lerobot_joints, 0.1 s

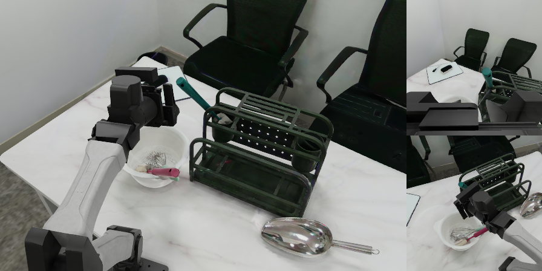R joints 8 51 53 -20 10 -8, 311 5 275, 95 -5 -31, 1 -98 19, 63. Camera -293 -296 879, 66 22 -72, 31 -95 0
{"j1.pos": 7.8, "j2.pos": 50.6, "j3.pos": 52.9, "j4.pos": -20.4, "j5.pos": 10.4, "j6.pos": -8.1, "grip.pos": 85}

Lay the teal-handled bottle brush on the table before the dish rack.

{"j1.pos": 4.8, "j2.pos": 47.4, "j3.pos": 41.3, "j4.pos": -0.7, "j5.pos": 9.0, "j6.pos": -18.2, "grip.pos": 85}
